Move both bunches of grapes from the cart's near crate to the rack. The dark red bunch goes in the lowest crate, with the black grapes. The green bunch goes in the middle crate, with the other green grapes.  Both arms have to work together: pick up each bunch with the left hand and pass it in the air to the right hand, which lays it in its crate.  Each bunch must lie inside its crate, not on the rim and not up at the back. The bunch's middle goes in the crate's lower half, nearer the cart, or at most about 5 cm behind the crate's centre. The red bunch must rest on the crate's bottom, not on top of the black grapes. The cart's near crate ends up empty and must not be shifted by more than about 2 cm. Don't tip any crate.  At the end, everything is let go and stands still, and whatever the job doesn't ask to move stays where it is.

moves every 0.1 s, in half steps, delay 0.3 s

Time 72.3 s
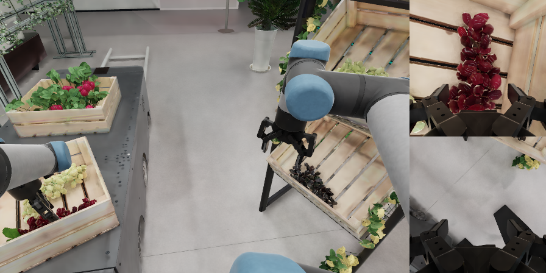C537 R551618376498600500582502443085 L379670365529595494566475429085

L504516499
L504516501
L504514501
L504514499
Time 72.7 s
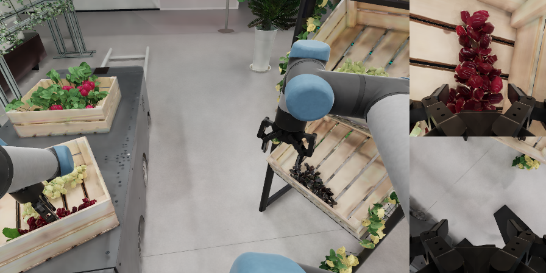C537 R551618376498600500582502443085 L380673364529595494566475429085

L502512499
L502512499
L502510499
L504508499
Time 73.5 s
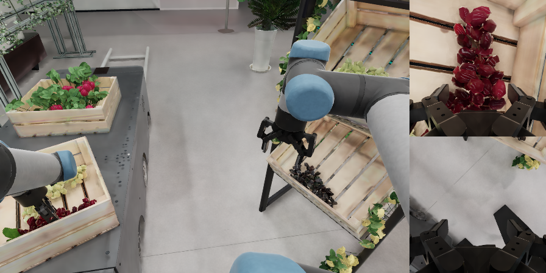C537 R551618376498600500582502443085 L381676364529595494566475429085

L502508499
L503508501
L502508499
L502508499
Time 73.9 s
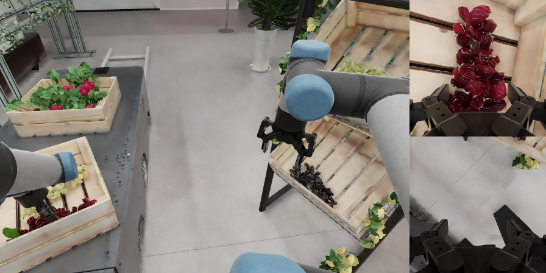C537 R551618376498600500582502443085 L382677364529595494566475429085

L502508499
L502508499
L502506499
hold
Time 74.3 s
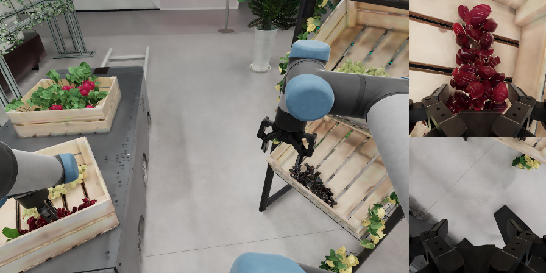C537 R551618376498600500582502443085 L382678364529595494566475429085

hold
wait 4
L500500500500500500460
L500498500500500500460
L500498500500500500460
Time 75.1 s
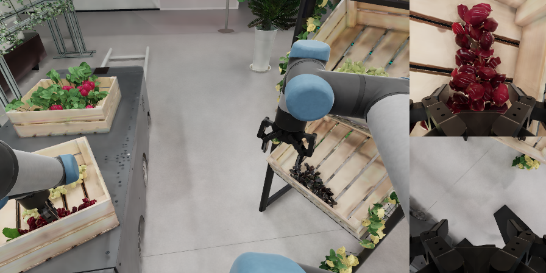C537 R551618376498600500582502443085 L382679364529595494566475429085

L500496500500500500460
L500498500500500500460
L500498500500500500460
L500498500500500500460
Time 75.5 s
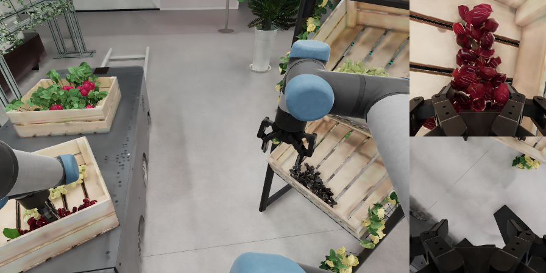C537 R551618376498600500582502443085 L382679364529595494566475429068

hold
L498472501
L498446501
L496408501
L494390502
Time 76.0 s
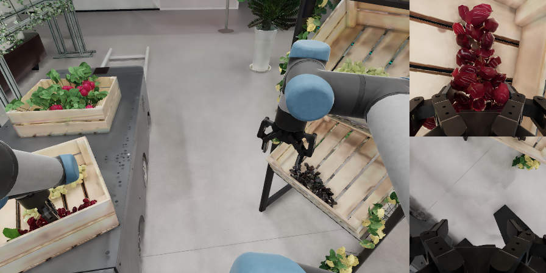C537 R551618376498600500582502443085 L382678364529595494566475430068

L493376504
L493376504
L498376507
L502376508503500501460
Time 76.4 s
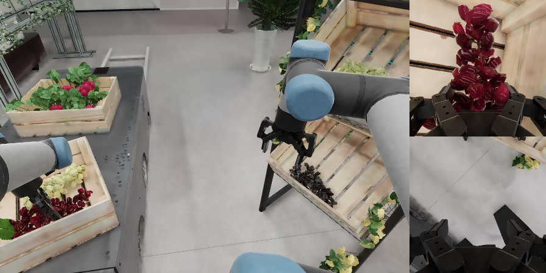C537 R551618376498600500582502443085 L382663364530595493566474430068

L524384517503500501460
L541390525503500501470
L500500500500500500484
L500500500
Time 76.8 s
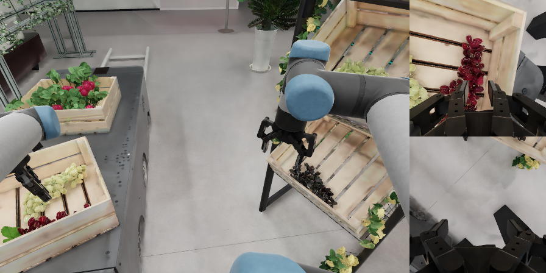C537 R551618376498600500582502443085 L383642365530595494566475430023

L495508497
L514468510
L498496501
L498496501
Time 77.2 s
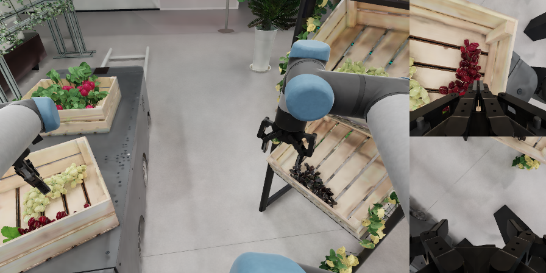C537 R551618376498600500582502443085 L385637366530595493566474430001

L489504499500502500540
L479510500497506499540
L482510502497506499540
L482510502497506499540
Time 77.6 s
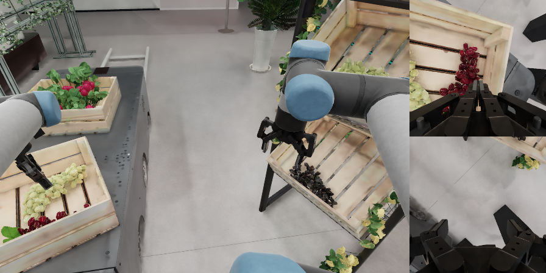C537 R551618376498600500582502443085 L386635367530595493566474430001

L479514500497506499540
L473518502497506499540
L477514501497506499535
L480512502497506499523
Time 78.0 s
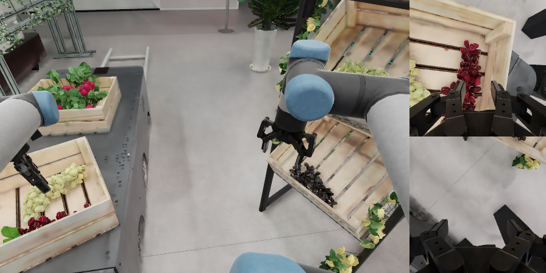C537 R551618376498600500582502443085 L383637367531595491563472428044

L480510502497506499511
L480510502497504499500
L482510502497504499500
L484508501
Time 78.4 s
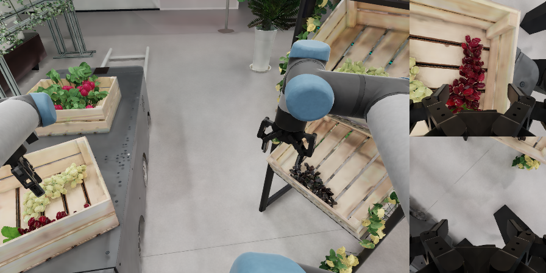C537 R551618376498600500582502443085 L379641367531594488560470426085

L485508500499504498500
L487504500
L490504501500504500500
L490504501
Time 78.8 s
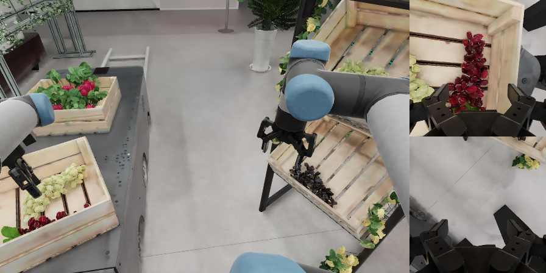C537 R551618376498600500582502443085 L376643367532594486558469425085

L490504501498504501500
L490504501
L490502501
L490504501
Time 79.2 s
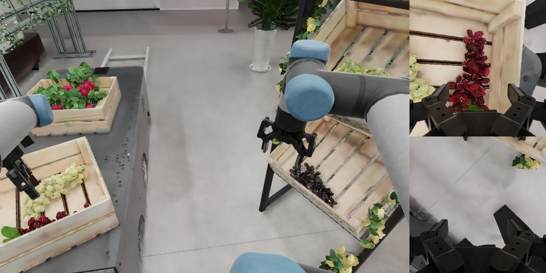C537 R551618376498600500582502443085 L375644367532593485556468424085

L492502502500502500500
L492502502
L492502501
L492502501500502500500
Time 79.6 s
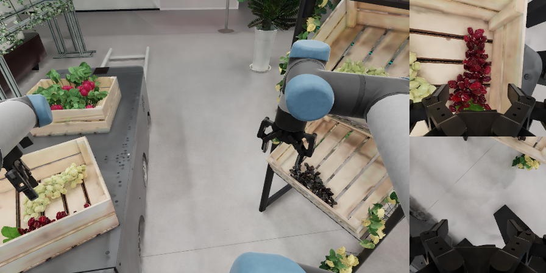C537 R551618376498600500582502443085 L374645367532593484556467424085

L492502501
L492502502
L492502501497502499500
L492502501
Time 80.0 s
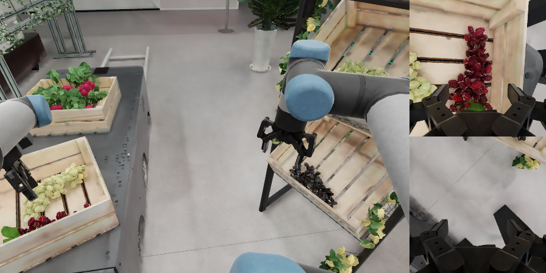C537 R551618376498600500582502443085 L373645367532593483555467423085

L492502501
L494502500
L492502502
L494500502
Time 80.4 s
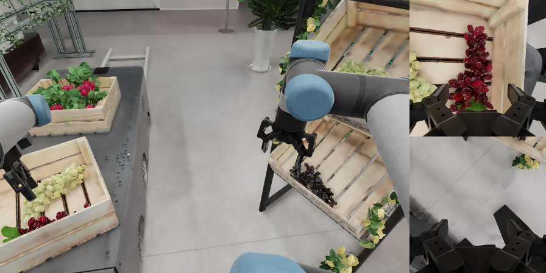C537 R551618376498600500582502443085 L372646367533593482554466423085

L496500501
hold
hold
hold
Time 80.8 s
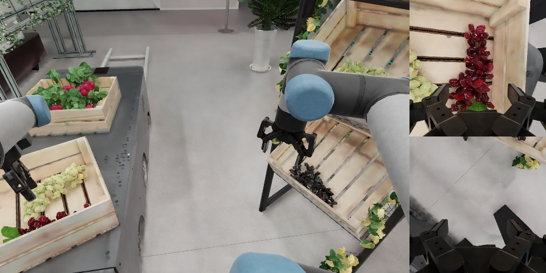C537 R551618376498600500582502443085 L372646367533593482554466423085

L508528498
L527592487
L550646471
L551634469
L529570480
L511518494
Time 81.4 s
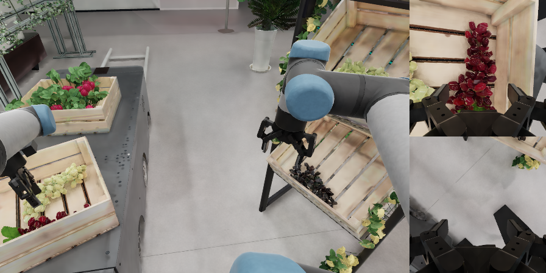C537 R551618376498600500582502443085 L374656366533593482554466423085

hold
hold
hold
hold
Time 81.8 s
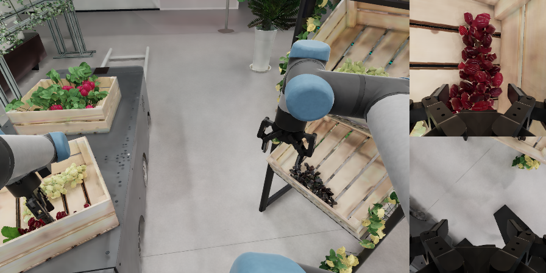C537 R551618376498600500582502443085 L379669363533593482554466423085

L504508499
L507516496
L505514496
L507514496
L505516496
L507518496
L505516496
L508516498
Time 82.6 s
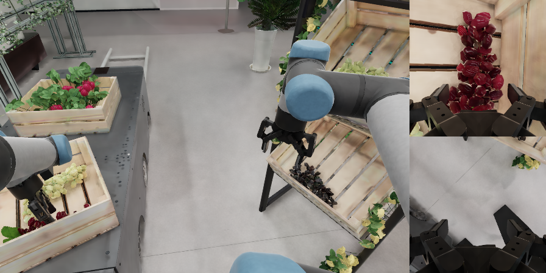C537 R551618376498600500582502443085 L380671362533593482554466423085

L506516498
L506514498
L505512496
L505510496
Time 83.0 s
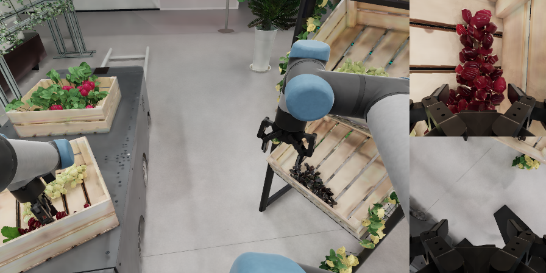C537 R551618376498600500582502443085 L381674362533593482554466423085

L503510497
L503510497
L503510497
L504508499
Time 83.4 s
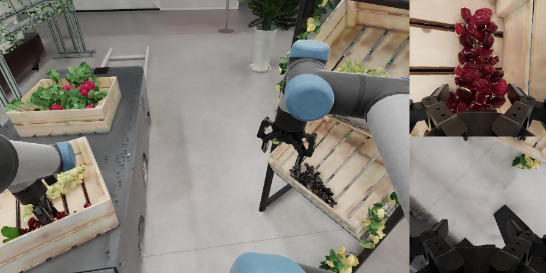C537 R551618376498600500582502443085 L382676361533593482554466423085

L504508499
L504508499
L503508497
L503508497
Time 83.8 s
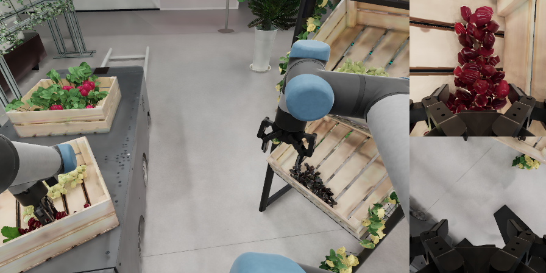C537 R551618376498600500582502443085 L382677361533593482554466423085

L503508497
L504508499
L504508499
L503508497
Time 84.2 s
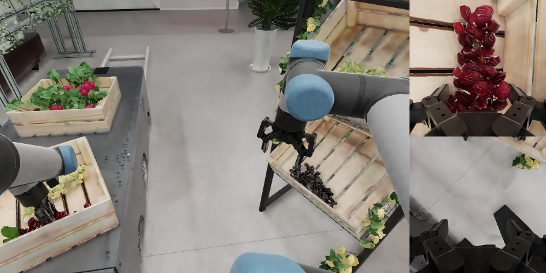C537 R551618376498600500582502443085 L382678361533593482554466423085

L503508497
L503506497
L502504499
hold
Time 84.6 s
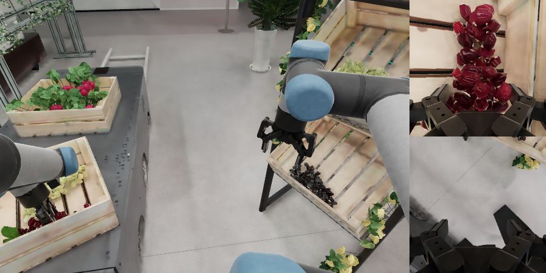C537 R551618376498600500582502443085 L383679361533593482554466423085

hold
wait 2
L500500500497500499460
L500500500497500499460
L500500500500500500460
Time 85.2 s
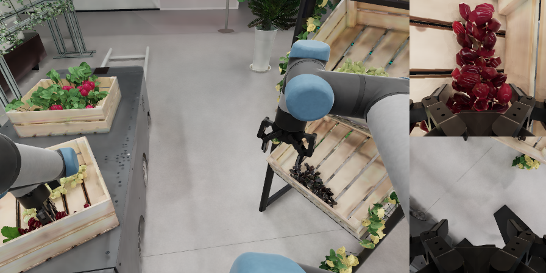C537 R551618376498600500582502443085 L383679361533593482554466423085

L500498500500500500460
L497496499500500500460
L498496501500500500460
L497496499
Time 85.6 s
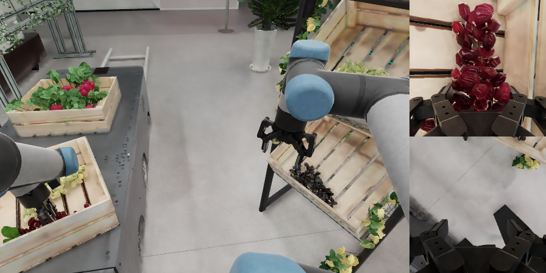C537 R551618376498600500582502443085 L383679361533592481553465423069

hold
hold
hold
hold
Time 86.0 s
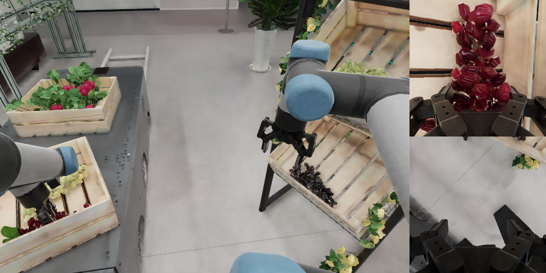C537 R551618376498600500582502443085 L383679360533592481553465423069

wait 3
L497472503
L495446504
L491408505
L491392505
L489380506
L489382506
L494382508
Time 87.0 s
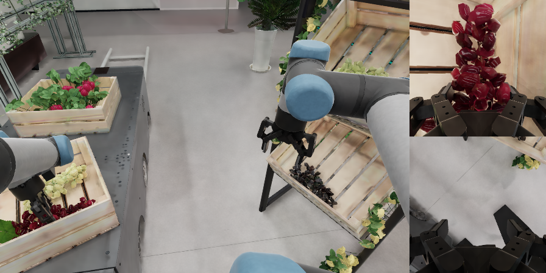C537 R551618376498600500582502443085 L382668361533592481553464423069

L499380511
L521386519
L538394526
L534436521
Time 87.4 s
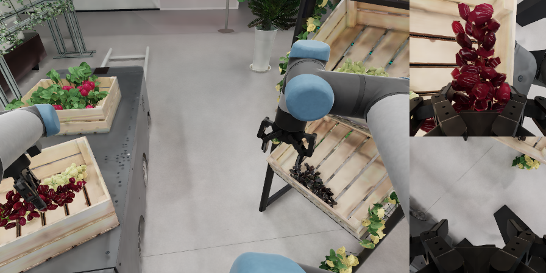C537 R551618376498600500582502443085 L380646362533592481553465423069

L514474510
hold
hold
L513498521
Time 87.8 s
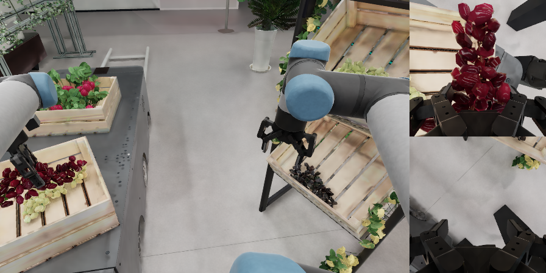C537 R551618376498600500582502443085 L385630365533592481553465423069

L543492576501502504490
L596486650504504505490
L659484707504504505490
L724484733503504503490
L660492650
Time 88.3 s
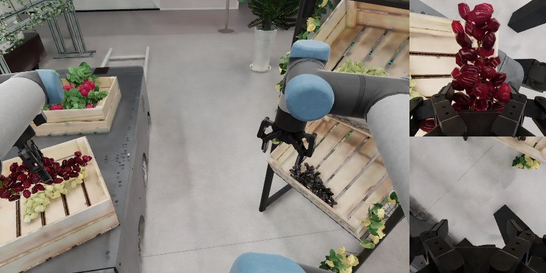C537 R551618376498600500582502443085 L390629373532593481553466423069

L691494636503504501490
L733496629
L707498610
L690502576501502497490
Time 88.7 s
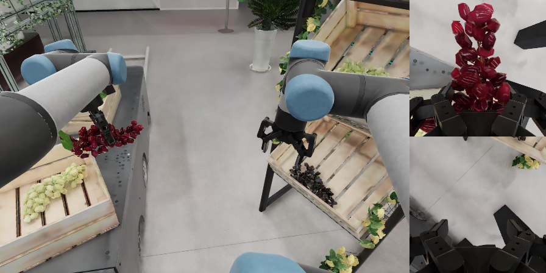C537 R551618376498600500582502443085 L422626408529594482552469421069

L678502556
L680502551499504498490
L583504517
L522504503
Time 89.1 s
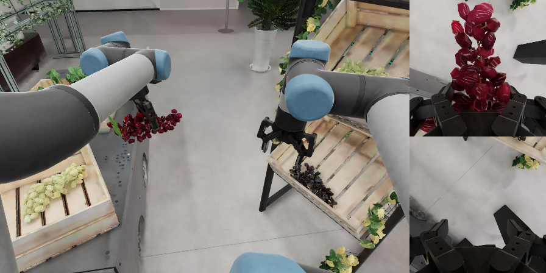C537 R551618376498600500582502443085 L459625426529594483551470419069

L503504501
hold
hold
hold
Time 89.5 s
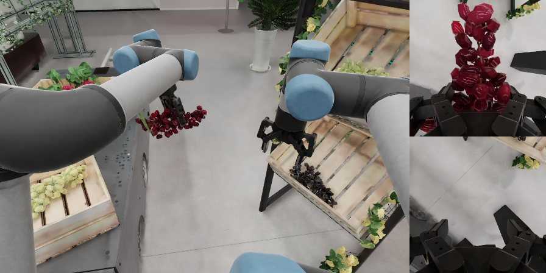C537 R551618376498600500582502443085 L475625430529594482550469419069

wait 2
R497498509501502502500
R484490535505508503500
R465482574509516508500
R441472611513522513500
R418470638514526519500
R396470653514530523500
R377476659512532525500
R361482656509532529500
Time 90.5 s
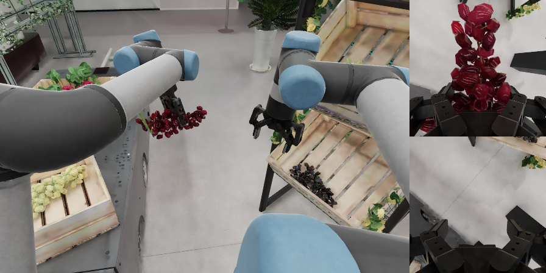C537 R544614390492600506575510435085 L475625430529594482550469419069

R352488642505530530500
R352494623502526531500
R366500600500520527500
R392502575500514521500
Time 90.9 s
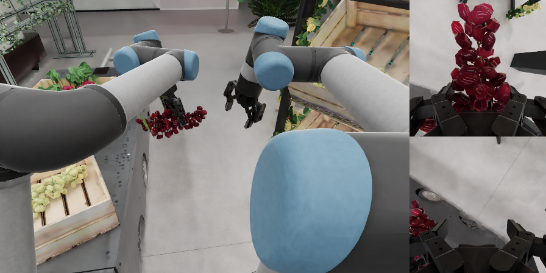C537 R521610418478596516558526423085 L475625430529594482550469419069

R431502545500510513500
R469500521499504504500
R491500505
hold
